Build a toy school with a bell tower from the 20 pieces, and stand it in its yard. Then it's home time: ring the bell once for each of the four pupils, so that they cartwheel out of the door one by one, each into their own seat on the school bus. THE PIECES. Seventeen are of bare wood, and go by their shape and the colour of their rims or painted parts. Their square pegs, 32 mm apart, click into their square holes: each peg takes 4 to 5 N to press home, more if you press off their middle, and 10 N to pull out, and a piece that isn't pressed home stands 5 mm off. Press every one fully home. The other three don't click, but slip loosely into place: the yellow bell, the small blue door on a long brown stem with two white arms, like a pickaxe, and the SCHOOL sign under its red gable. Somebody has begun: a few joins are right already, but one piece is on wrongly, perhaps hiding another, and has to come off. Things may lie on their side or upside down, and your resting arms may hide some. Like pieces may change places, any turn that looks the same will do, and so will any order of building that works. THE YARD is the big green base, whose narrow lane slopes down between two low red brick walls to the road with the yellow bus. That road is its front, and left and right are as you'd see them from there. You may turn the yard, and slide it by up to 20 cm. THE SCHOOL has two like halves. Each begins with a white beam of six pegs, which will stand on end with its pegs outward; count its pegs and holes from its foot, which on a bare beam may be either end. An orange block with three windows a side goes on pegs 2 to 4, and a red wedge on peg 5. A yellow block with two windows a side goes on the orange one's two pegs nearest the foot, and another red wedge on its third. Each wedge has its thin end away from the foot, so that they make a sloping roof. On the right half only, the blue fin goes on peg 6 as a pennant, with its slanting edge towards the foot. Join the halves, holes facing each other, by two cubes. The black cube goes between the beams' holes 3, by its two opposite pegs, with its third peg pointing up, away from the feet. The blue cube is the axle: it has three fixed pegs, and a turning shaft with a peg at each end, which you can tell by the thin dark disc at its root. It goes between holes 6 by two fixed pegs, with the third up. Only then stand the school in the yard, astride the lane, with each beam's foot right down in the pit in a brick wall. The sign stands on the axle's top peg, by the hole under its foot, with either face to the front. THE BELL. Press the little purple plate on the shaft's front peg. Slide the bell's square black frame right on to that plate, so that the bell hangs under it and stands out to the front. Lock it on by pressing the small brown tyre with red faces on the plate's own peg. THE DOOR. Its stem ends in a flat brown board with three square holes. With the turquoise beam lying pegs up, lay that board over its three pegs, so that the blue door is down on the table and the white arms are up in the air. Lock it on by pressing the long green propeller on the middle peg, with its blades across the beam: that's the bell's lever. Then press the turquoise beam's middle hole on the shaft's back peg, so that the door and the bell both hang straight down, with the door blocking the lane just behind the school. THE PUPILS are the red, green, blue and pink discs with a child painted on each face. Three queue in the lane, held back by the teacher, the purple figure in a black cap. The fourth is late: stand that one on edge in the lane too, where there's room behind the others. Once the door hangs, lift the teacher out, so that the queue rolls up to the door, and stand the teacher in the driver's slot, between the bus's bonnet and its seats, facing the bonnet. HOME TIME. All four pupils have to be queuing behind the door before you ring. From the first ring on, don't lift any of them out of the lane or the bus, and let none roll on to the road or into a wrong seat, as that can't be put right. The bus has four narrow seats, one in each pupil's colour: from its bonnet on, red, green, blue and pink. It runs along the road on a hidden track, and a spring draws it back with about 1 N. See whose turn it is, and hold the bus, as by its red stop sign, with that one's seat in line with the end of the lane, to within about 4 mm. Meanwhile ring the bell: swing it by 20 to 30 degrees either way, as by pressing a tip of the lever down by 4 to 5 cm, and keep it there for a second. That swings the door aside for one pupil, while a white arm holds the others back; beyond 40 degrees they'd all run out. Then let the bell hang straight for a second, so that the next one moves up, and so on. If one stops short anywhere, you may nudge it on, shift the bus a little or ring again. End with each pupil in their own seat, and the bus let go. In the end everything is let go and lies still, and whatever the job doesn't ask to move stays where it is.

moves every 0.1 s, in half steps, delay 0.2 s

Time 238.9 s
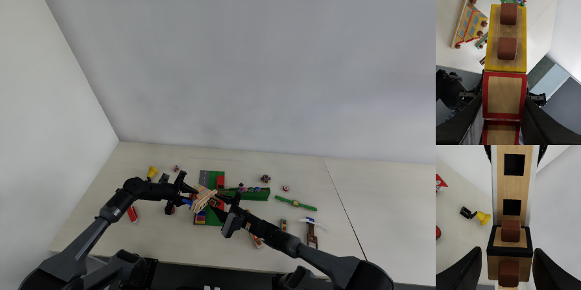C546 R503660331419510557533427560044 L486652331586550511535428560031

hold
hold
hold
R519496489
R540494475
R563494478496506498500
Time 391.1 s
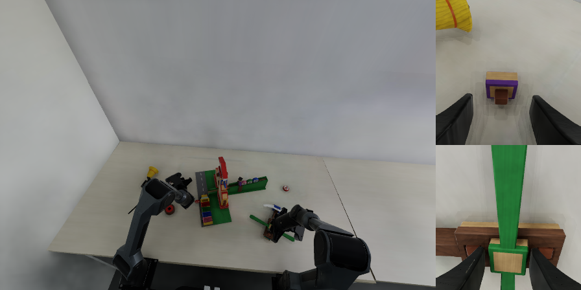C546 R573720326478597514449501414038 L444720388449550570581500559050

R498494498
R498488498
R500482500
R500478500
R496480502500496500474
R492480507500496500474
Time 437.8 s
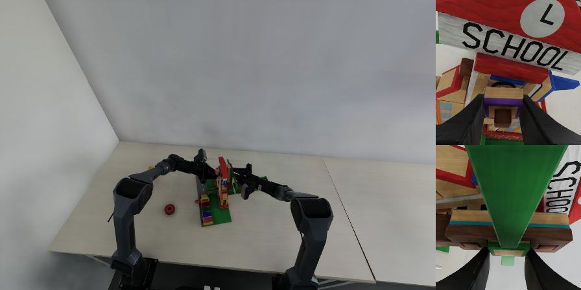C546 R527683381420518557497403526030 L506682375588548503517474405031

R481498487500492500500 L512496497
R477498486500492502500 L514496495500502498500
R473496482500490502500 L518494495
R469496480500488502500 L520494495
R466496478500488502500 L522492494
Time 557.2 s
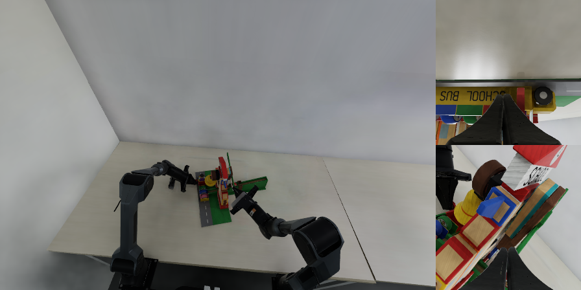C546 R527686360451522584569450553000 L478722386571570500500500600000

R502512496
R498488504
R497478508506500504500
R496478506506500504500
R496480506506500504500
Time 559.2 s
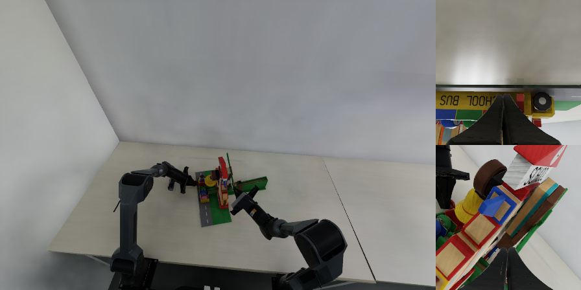C546 R527683359451523584568450553000 L477723382571571500498501600000

R502490498494500498500 L516494465
R502488498 L516494465
R502490498 L514492471
R502492498 L512492477
R502492498 L513492479
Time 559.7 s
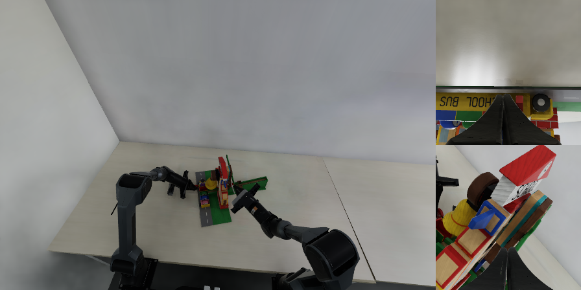C546 R527679359451524584568450554000 L478723376571571500498501600000

R502492498 L513492481
R502492500 L511492483
R502494500 L511492487
R502494500 L509492491
L510492493
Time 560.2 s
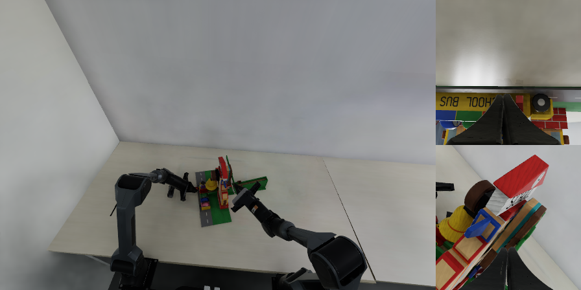C546 R527676359451524584568451554000 L478723374571571500499501600000

L510492493
R502506500 L510492495
R502506500 L508494495
R502504500 L504496498
hold
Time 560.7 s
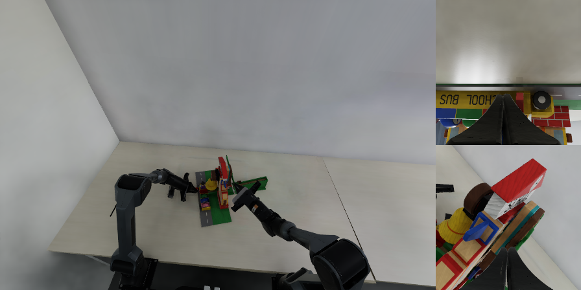C546 R527676359451525584568451555000 L479722373571571500499501600000

hold
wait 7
R500508500 L502500498
R500516500
R498528500
R498540498502498498500
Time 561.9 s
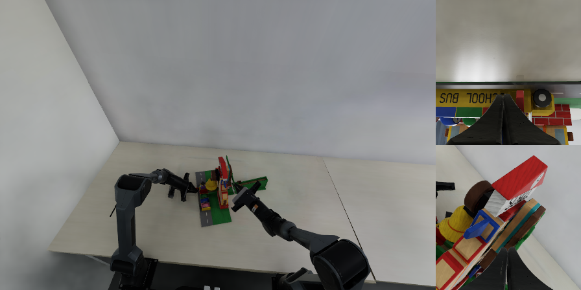C546 R527676359451526583568451555000 L479722373571570500499500600000

R500546498
R502542498
R502534498
R504530498
R504528498
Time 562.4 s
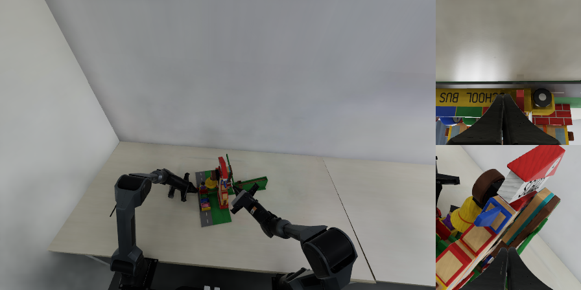C546 R527683359450525583567450556000 L479722373571570500499500600000

R504528496
R504526496
R504526496
R504526496
R504524496
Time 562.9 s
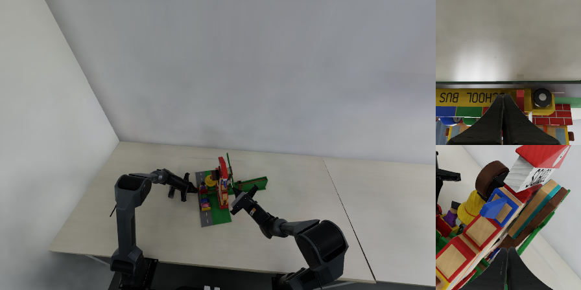C546 R526685359450524583567450555000 L480722373571570500499500600000

R504524494
R506524494494502496500
R506524494494502496500
R506524494494502496500
R506524494494502496500
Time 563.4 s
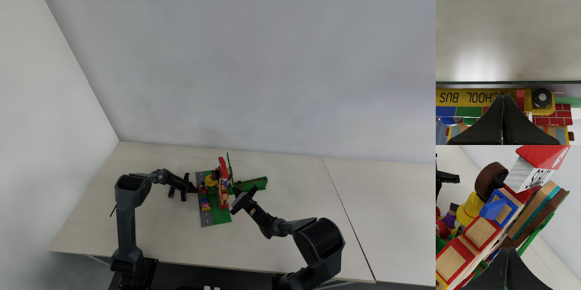C546 R526685359450523583568450554000 L480722373571570500499500600000

R504522494494502496500
R501520492494500496500
R502516494
R502516494
R502514494
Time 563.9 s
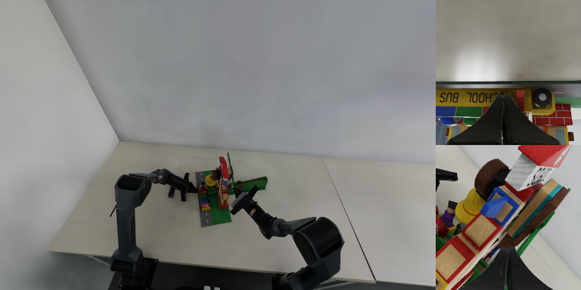C546 R527686360451523584568450553000 L480722373571570500499500600000

R500508496
R496486504
R494480506506500504500
R494482506506500504500
R496482506506500504500
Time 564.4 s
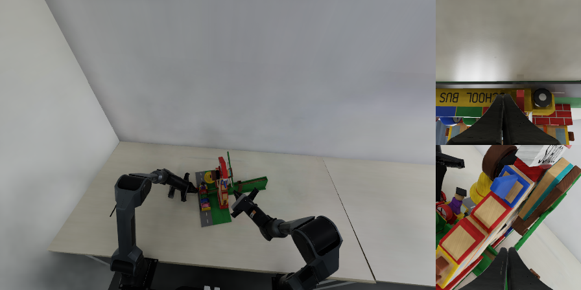C546 R528691358452529583567451556000 L480722373571570500499500600000

R496482506506500504500
R496484504506500504500
R498486504
R498490502
R500496502
hold
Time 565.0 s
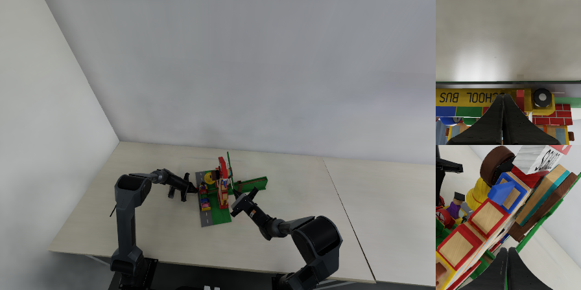C546 R527689358451526583567451555000 L480722373571570500499500600000

hold
hold
hold
R502494500 L501500492
R504486500 L503498486
R502474500 L506498470
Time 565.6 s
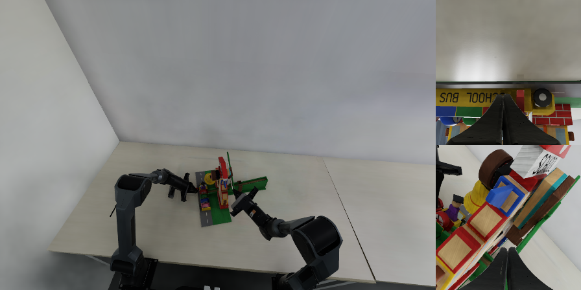C546 R527688359451525583568451555000 L480722373571570500499501600000

R502470500 L509500457
R502468498494500498500 L510500445
R502468498494500498500 L510502439
R504472498494500498500 L510502441
R504474498 L508504445
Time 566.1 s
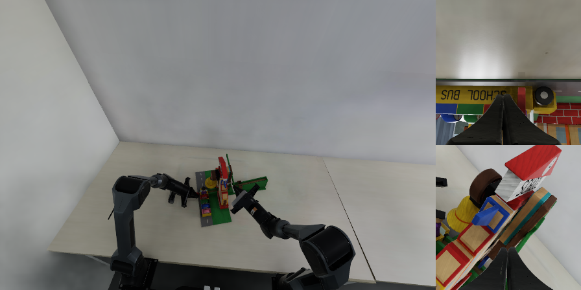C546 R527680359451524584568450554000 L482722362572570499500501600000

R504482498 L505504462
R504490500 L502504474
R508492493 L491494489
R511490485 L480484495
R515490481 L472478500
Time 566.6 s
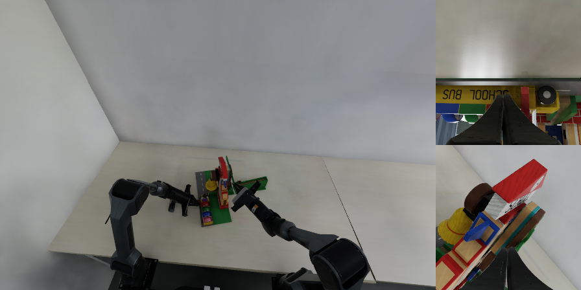C546 R527675358451525584568450554000 L484721353572569499500501600000

R516494477 L468478498
R518498475494502498500 L468470496
R518500475494502498500 L470462494
R522500472494502498500 L470458494496502500520
R524498468494500496500 L470456494496502500520
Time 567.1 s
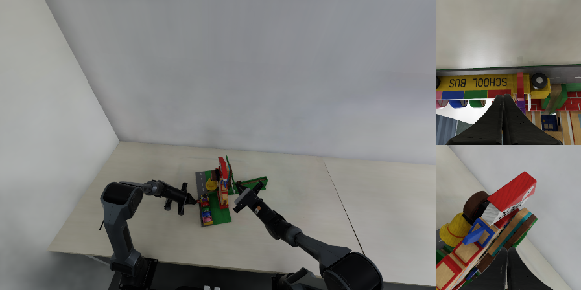C546 R529670355451523584568450554000 L478715354571570501500498600000

R524500466494500496500 L470454498498500500532
R522502468494500496500 L472454502500500500521
R518506477494502496500 L478466504500500500509
R519506479494502498520 L486482503
R519506479494502498520 L492492503
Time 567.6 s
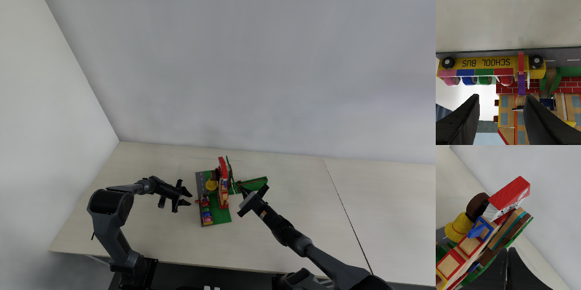C546 R532667349450523584568450554000 L473706353572570500500499600039

R516506477494502498513 L496494504
R513510483494502496500 L496496504
R513510485494502496521 L496496504
R513510485494500496521 L496496506
R515510483494500498511 L496496504
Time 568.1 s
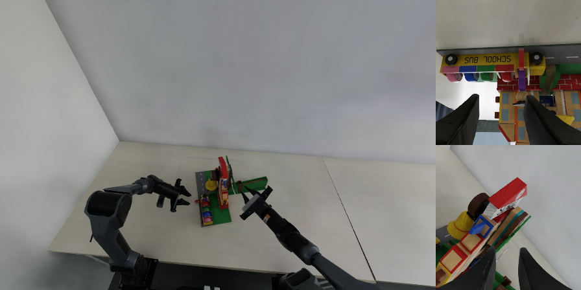C546 R534665346451523584568450554029 L473706353572570500501500600039

R515510483494502498500 L498498502
R513510485494502498500
R511512491494502496500
R510514495494502496500
R508516497496502496500
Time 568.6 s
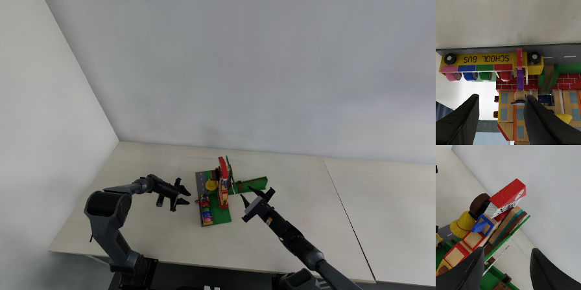C546 R536663343450523584568451554040 L472706353571570500500500600039

R508514499
R508514499
R508512499
R506510500
R504508500
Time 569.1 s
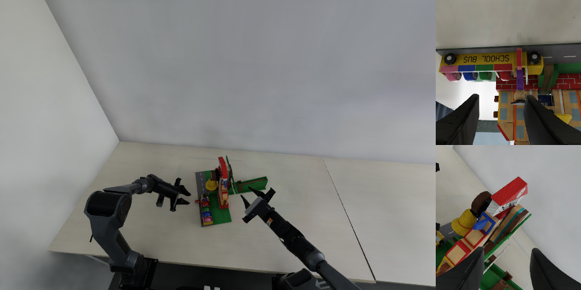C546 R536664343451525583568451555040 L472706353571570500500500600039

R502506500
hold
hold
hold
hold
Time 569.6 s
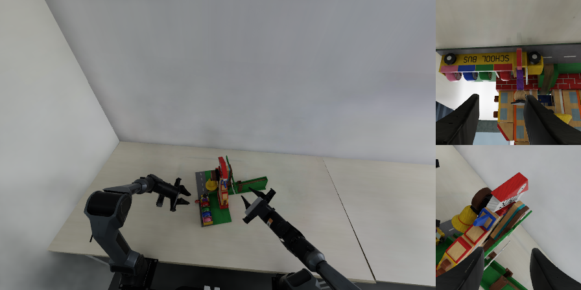C546 R536665343451525583568451555040 L472706353571570500500500600039

hold
hold
hold
hold
hold
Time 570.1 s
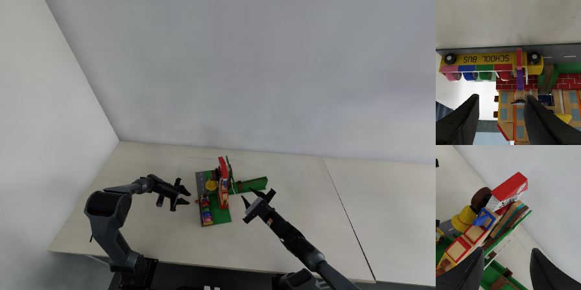C546 R537665343451525584568451555040 L472706353571570500500500600039

hold
hold
hold
hold
hold
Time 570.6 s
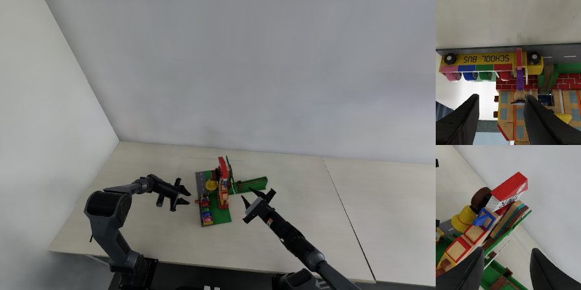C546 R537665343451525584568451555040 L472706353571570500500500600039

done
